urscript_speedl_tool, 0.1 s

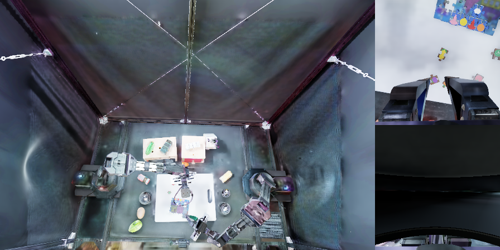R 42 1232 16, -77 34 54, -57 1 -82, 0. L 29 1196 204, 10 99 -13, -98 8 -16, 20. Camera 1252, 3 90 44, 100 -4 0

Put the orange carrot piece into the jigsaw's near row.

speedl(in_tool([0.000, 0.000, 0.000, 0.00, 0.00, 0.00]), a=5) # right
rq_move(255) # right
speedl(in_tool([-0.016, 0.007, -0.003, -0.21, 0.02, 1.50]), a=5) # left
rq_move(170) # left
